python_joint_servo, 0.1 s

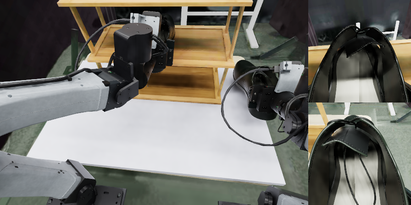R joints -11 61 23 8 -12 -6, 331 -261 136, 88 4 -48, 4 -100 -1, 85. L joints -33 73 42 20 -29 -4, 380 78 262, 98 -7 -17, -7 -100 -3, 85. Camera -83 -5 561, 62 13 -77, 13 -99 -6
right.servo_j([-0.199, 1.071, 0.406, 0.147, -0.209, -0.104])
right.gripper.move(0.085)
left.servo_j([-0.580, 1.272, 0.736, 0.345, -0.501, -0.066])
left.gripper.move(0.085)

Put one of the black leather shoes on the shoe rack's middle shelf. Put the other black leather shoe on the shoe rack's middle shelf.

right.servo_j([-0.239, 0.907, 0.601, -0.305, -0.269, -0.185])
right.gripper.move(0.045)
left.servo_j([-0.559, 1.289, 0.775, 0.312, -0.562, -0.108])
left.gripper.move(0.045)
